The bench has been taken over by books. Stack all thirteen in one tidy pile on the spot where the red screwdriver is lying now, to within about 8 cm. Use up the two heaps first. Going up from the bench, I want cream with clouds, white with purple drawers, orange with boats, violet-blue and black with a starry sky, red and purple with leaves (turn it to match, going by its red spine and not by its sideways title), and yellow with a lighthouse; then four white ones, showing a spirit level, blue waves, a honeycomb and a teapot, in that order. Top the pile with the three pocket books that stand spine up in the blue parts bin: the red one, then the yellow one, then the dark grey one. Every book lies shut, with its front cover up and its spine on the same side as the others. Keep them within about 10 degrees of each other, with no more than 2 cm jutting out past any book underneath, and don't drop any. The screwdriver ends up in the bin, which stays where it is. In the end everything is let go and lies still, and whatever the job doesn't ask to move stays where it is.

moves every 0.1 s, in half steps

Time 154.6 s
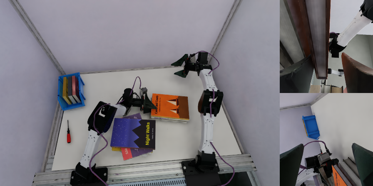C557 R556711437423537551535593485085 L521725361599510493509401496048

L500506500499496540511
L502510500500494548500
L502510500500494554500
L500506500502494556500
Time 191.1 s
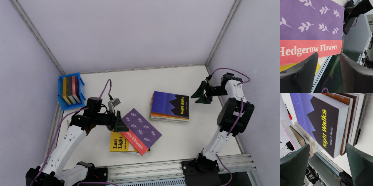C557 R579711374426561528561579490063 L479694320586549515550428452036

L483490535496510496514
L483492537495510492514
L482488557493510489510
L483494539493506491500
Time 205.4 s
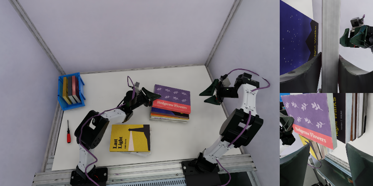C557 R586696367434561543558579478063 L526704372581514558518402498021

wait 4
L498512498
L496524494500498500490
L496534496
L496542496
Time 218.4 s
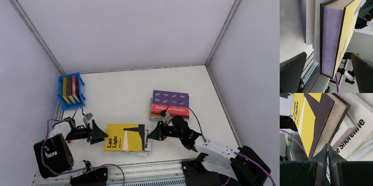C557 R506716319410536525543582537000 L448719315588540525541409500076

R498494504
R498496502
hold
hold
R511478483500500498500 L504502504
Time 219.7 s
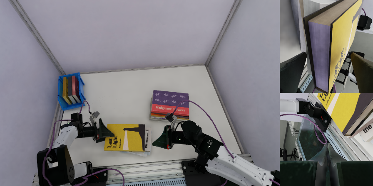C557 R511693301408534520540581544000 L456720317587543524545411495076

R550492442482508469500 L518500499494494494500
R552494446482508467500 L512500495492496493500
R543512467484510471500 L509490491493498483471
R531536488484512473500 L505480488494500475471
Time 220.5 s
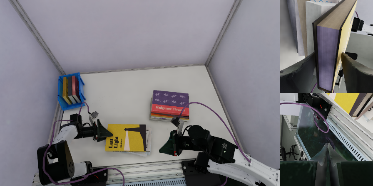C557 R518688293413545519549578539000 L455719318591534524536407498041

R506524500493504491500 L507438488495502460460
R504516500494502494500 L509446491496500468461
R502512502 L509442493496498474463
R500510502 L508432495496496478464
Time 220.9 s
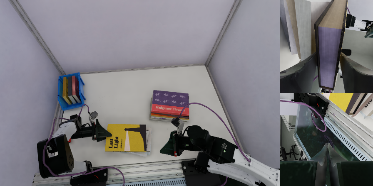C557 R519690293414548519551578537000 L455715317593528522529404497037

R500508502 L508424497495496480464
R500504502 L508422497495494480490
L508424497495494480490
L508436499495494480490
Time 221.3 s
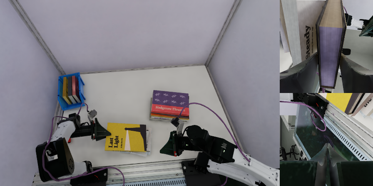C557 R519690293414548519552577537000 L455710317594528522529404497034

L508442499495494480490
L508444501495494480490
L508440501495494480490
L508436501495494480490
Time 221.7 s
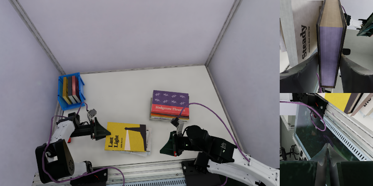C557 R519691293415549519552577536000 L455708317594528522529404497033

L508436501495494480490
L508440499495494480490
L508446499493494479490
L508450497493494479490
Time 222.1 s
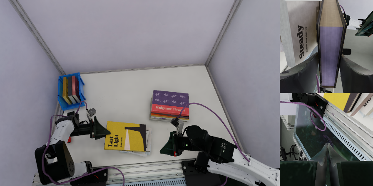C557 R519691293415549519552577536000 L455706317594528522529404496032

L508452497493494479490
L508454499493494479490
L508454499493494479490
L508454499493494479490
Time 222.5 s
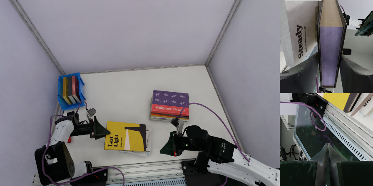C557 R519691293415549519552577536000 L455705317593528522530405496032

L508458499493494479490
L508464501493494479490
L508468503493494479490
L506472506497496480490
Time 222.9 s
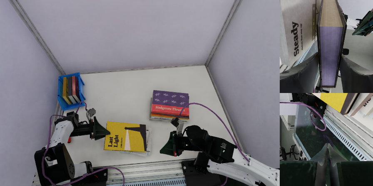C557 R519691293415549519552577536000 L456704316594528522528404499032

L506474506499496482490
L505476508501496484490
L503482508503496486490
L501488508505498490490
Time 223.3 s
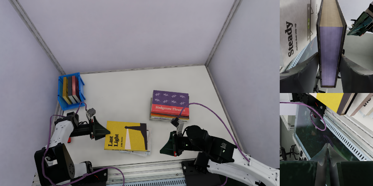C557 R519691293415549519552577536000 L456702316594524522525403501032

L502490506505498492490
L502490506505498492490
L502490506505498492490
L502490506505498492490
L502490506505498492490
L502490506505498492490
L502490506505498492490
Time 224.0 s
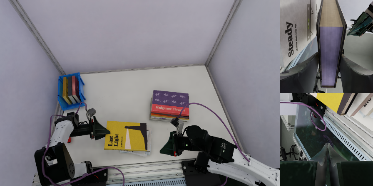C557 R519691293415549519552577536000 L456702316595524522524403501032

L502488506505498492490
L502488504505498492490
L502488504505498492490
L502488504503498492490
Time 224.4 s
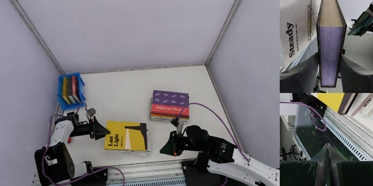C557 R519690293415549519552577536000 L456702316595524522525403500032

L516468521506506494490
L531448540510514497490
L548440560514520499490
L559444568510524499490
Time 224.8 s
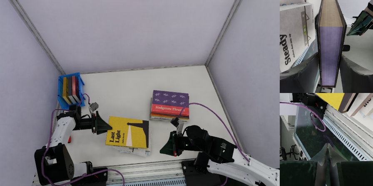C557 R519690293415549519552577536000 L460697321596525516526404492032

L559458570504520496490
L561468575502516496490
L560470579506514498490
L562468579508512499490
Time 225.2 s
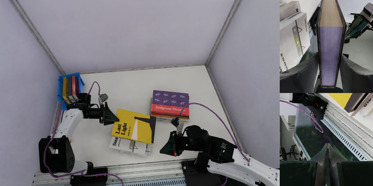C557 R519690293415548519552577537000 L469694331597524506525403492032

L564468581508510499490
L566472581510506499490
L566474579510504499490
L570474583510500499490
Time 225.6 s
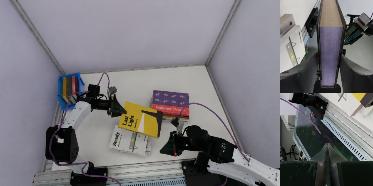C557 R519690293415548519552577537000 L479692340597522499522403494032

L572476585512498499490
L574476588512494499490
L576478590514492499490
L580478592516488499490
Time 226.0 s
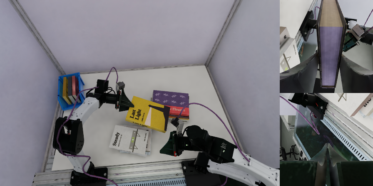C557 R519690293415548519552577537000 L489692349598520495520402500032

L581476594518484499490
L583480594520480497490
L587480597520478495490
L587478599523476494490
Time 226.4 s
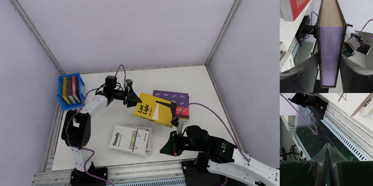C557 R519690293415548519552577537000 L499695357598518493518402506032

L591478601525472492490
L591476599529470490490
L587470595531468490490
L570460583535470491490
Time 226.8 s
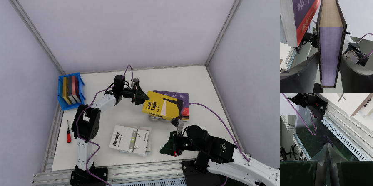C557 R519690293415548519552577537000 L510701364598517493518402513032

L561458577537470489490
L551456572539470487490
L549458572541470487490
L547460568541470487490
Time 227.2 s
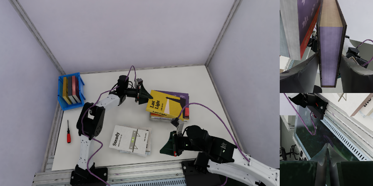C557 R519690293415548519552577537000 L515704367599516494516402514032

L545456565541470487490
L542452563539470489490
L540452563539470489490
L540454563537470489490
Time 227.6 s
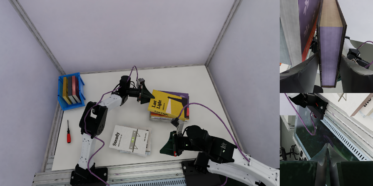C557 R519690293415548519552577537000 L517705368599514493515402513032

L540458563537468489490
L538458561537468489490
L534456559537468491490
L530454556535468491490
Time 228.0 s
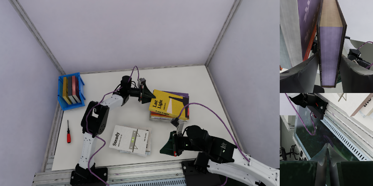C557 R519690293415548519552577537000 L519706369599513493513402511032

L528452556535468492490
L528452556535466492490
L528452556535468492490
L524454556533468492490
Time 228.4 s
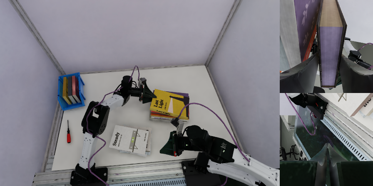C557 R519690293415548519552577537000 L521705369599513495514401510032

L518456553531470492490
L510462549529472492490
L505466542527476492490
L503468536523480494490
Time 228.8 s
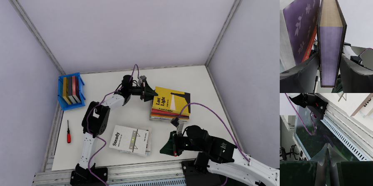C557 R519690293415548519552577537000 L522704373599512502512401506032

L502472528521484493490
L501474520516488495490
L499478514512492495490
L498482506508496497490
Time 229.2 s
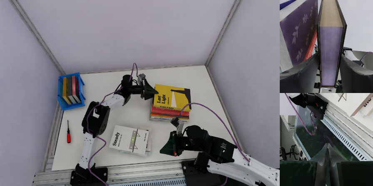C557 R519690293415548519552577537000 L523702376599511508511401501032

L498484502506498498490
L498488500
L496490498
L496490498
L498490498
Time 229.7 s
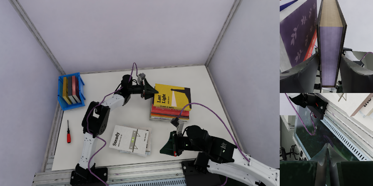C557 R519690293415548519552577537000 L523702376599510509510401499032

L498492496
L498492496
L498496498
hold
